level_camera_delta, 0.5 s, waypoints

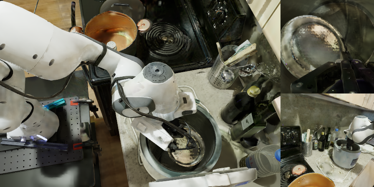R 112 826 239, 20 96 -18, -72 27 64, 2. Camera 989, 0 90 44, 100 0 0

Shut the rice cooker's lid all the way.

R500497501500500500522
